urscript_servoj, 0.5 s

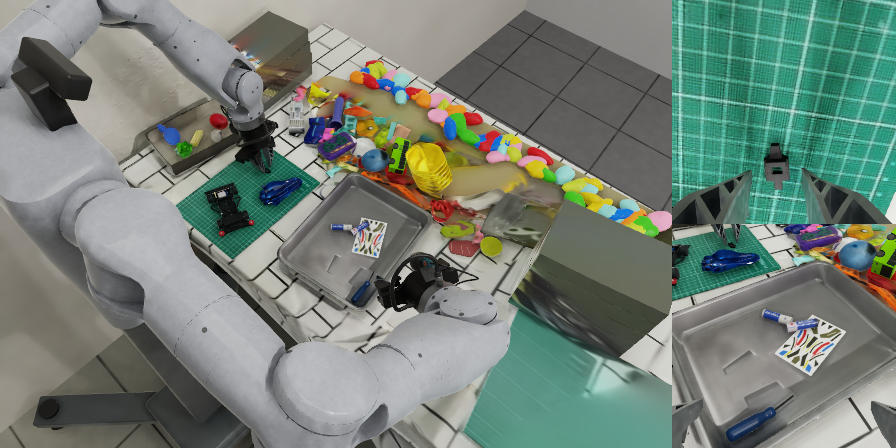R joints -14 0 -17 -83 58 -15 59, 357 -353 188, 34 72 -60, 91 -43 -1, 78. L joints -6 -73 64 -74 99 -14 25, 444 126 19, 3 -19 -98, 98 19 -1, 24. Camera -79 -604 1050, 41 39 -82, 69 -73 0
servoj([-0.2468, -0.0009, -0.3015, -1.4492, 1.0137, -0.2611, 1.0228]) # right
rq_move(0) # right
servoj([-0.1019, -1.2778, 1.1208, -1.2987, 1.7219, -0.2433, 0.4287]) # left
rq_move(178) # left

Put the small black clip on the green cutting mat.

servoj([-0.3073, -1.2168, 1.1299, -1.4636, 1.7169, -0.2971, 0.4759]) # left
